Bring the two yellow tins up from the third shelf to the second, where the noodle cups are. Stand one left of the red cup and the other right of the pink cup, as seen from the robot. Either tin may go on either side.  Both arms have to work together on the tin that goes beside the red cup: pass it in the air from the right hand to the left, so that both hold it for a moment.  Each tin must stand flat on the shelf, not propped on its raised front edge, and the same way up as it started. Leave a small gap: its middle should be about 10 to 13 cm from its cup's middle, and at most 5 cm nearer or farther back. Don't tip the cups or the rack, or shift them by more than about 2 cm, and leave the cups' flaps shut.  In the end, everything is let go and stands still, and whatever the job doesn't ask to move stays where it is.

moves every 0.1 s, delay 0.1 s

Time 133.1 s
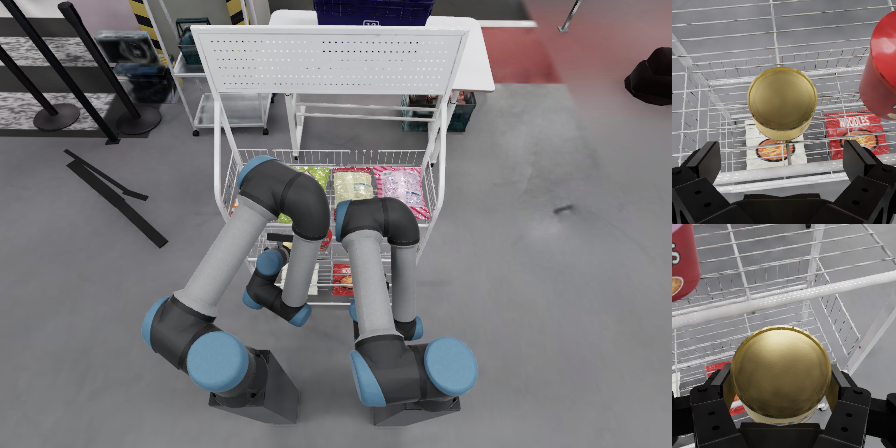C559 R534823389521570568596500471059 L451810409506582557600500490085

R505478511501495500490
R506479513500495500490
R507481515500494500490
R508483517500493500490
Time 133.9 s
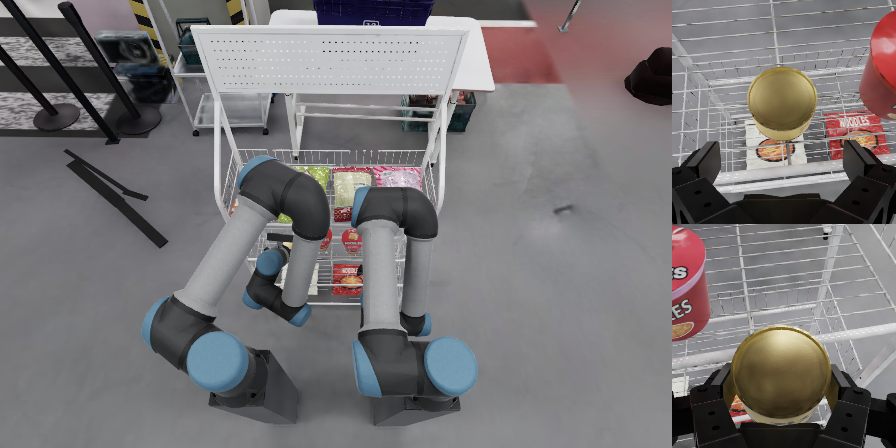C559 R537814395514570570598500480059 L451810409506582557600500490085

R508494516500493500490
R507495515500494500490
R506496513500494500490
R506497512500495500490
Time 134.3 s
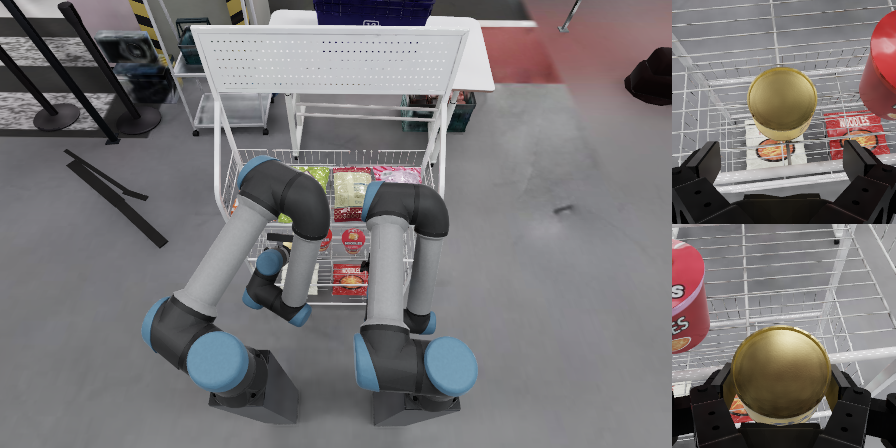C559 R539813399510570571599500486059 L451810409506582557600500490085

R505498511500495500490
R505499510500496500490
R504500510500496500490
R504500509501496500490
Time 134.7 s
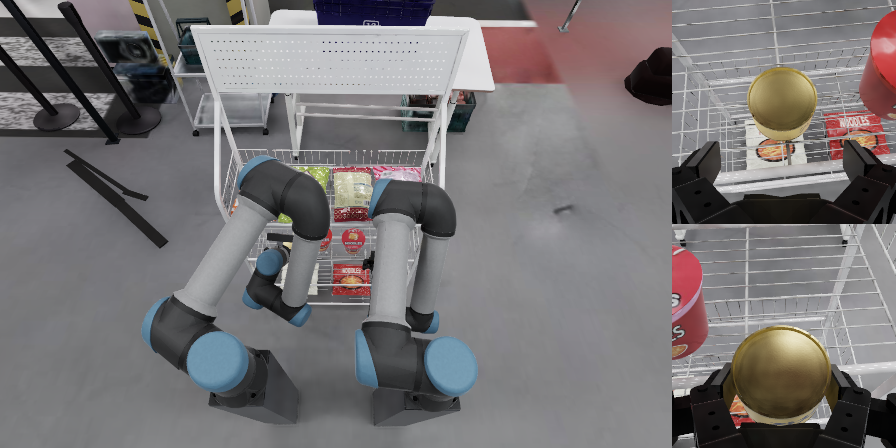C559 R541812401507570571600500490059 L451810409506582557600500490085

R504500509501497500490
R503500508501497500490
R503500507
R503500506500497500490
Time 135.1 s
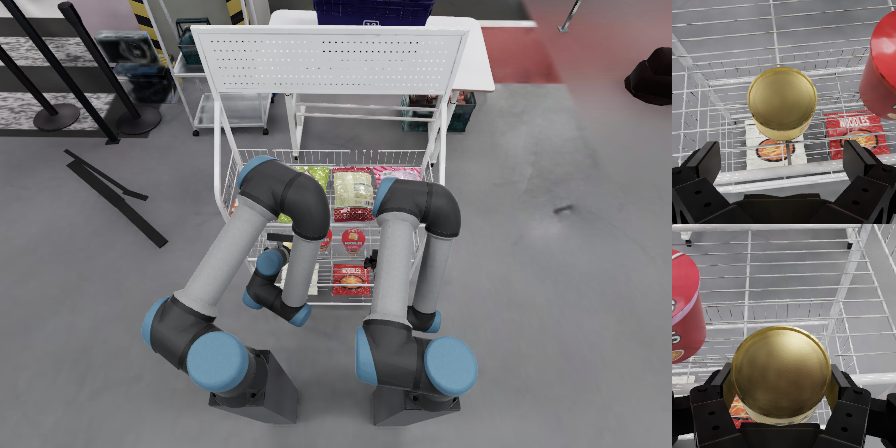C559 R541813403505570572600500493059 L451810409506582557600500490085

R503500506
R502500506
R502499505
R502499505500498500490
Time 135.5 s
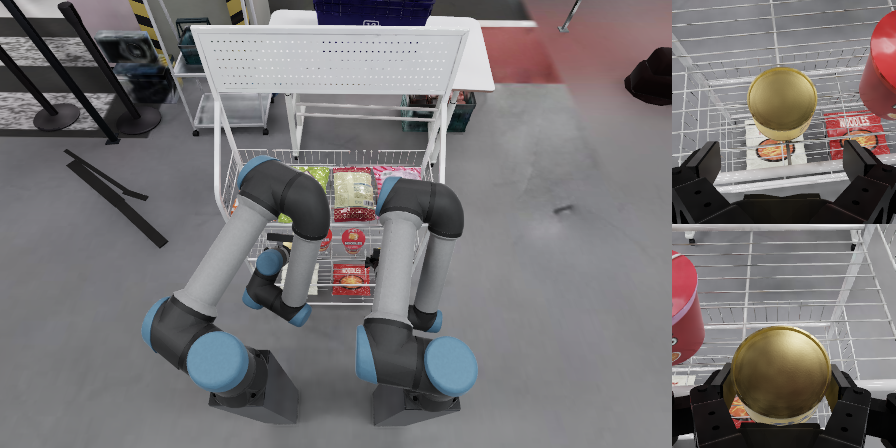C559 R542813404504570572600500495059 L451810409506582557600500490085

R502499505
R502499505
R502500505
R502500505500498500490
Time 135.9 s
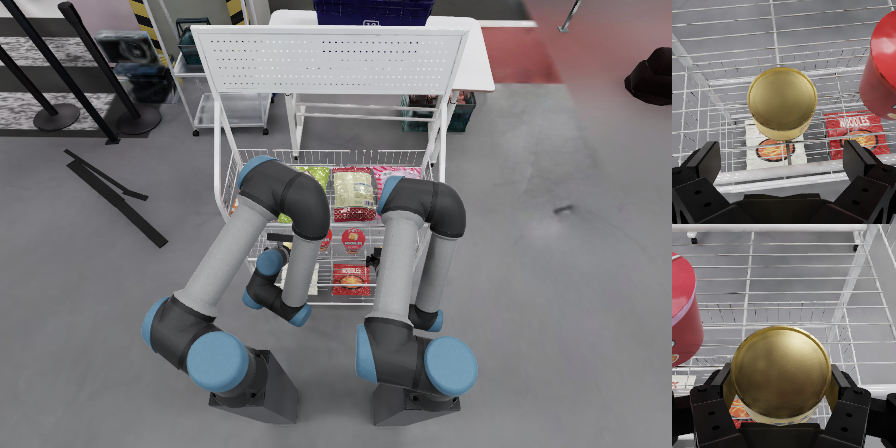C559 R542813405503570571600500496059 L451810409506582557600500490085

R502500505
R502499505
R502499505501498500490
R502499504
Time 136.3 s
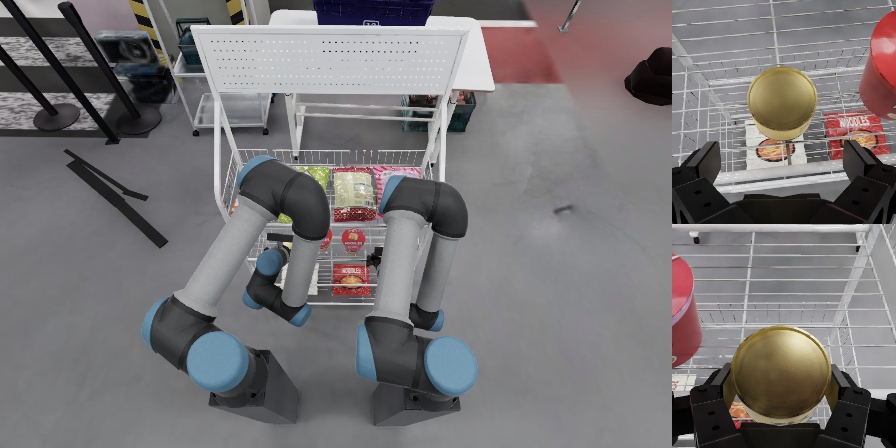C559 R543813406502570571600500498059 L451810409506582557600500490085

R501499503
R501499502
hold
hold
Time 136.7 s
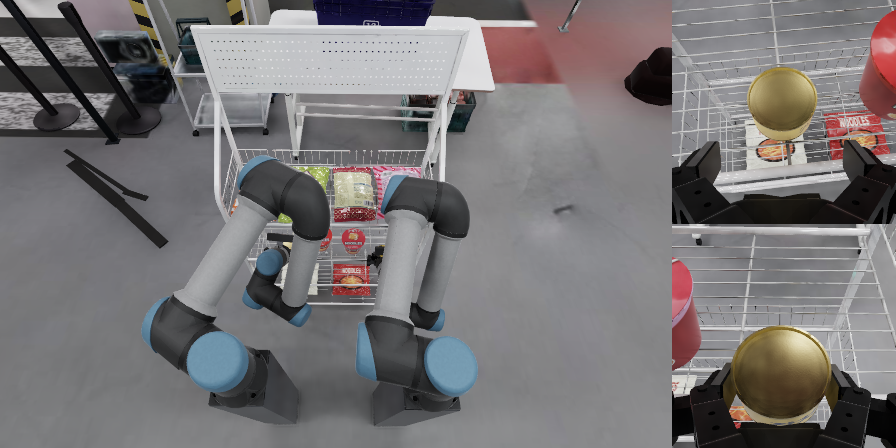C559 R543813407501570572600500499059 L451810409506582557600500490085

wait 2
R500500506
R501500512
R501501518
R501500521
R501500523
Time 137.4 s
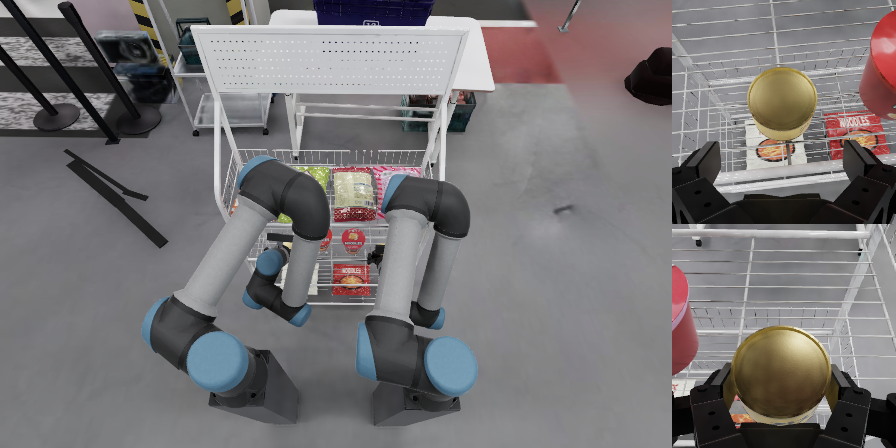C559 R544813409501569572600500499059 L451810409506582557600500490085

R501500522
R500500521
R500500519
R500500517
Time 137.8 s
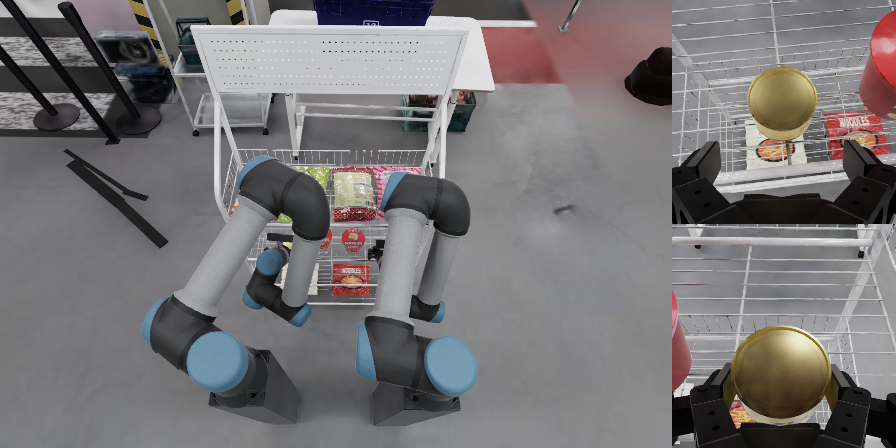C559 R544813414501569572600500499059 L451810409506582557600500490085

R500501515
R500503513
R500504511
R499504510
